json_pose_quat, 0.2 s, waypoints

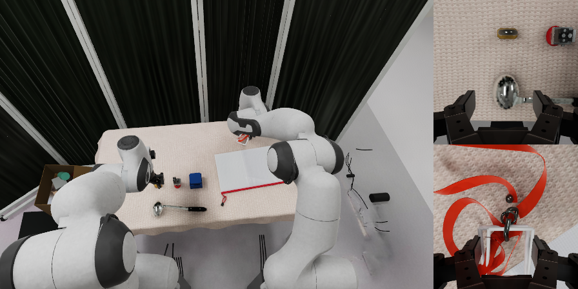R 694 -131 61, 3 -1 -100, -44 -90 0, 50. L 358 293 152, -1 0 -100, 11 -99 0, 62. Camera -105 11 1156, 56 0 -83, 0 -100 0
{"right": {"position": [0.694, -0.131, 0.061], "rotation": [0.003, 0.973, -0.228, 0.016], "gripper": 0.050}, "left": {"position": [0.358, 0.293, 0.152], "rotation": [0.002, 0.998, 0.056, -0.003], "gripper": 0.062}}

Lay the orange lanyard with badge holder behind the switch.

{"right": {"position": [0.683, -0.130, 0.073], "rotation": [0.003, 0.974, -0.228, 0.000], "gripper": 0.011}, "left": {"rotation": [0.002, 0.998, 0.057, -0.003]}}
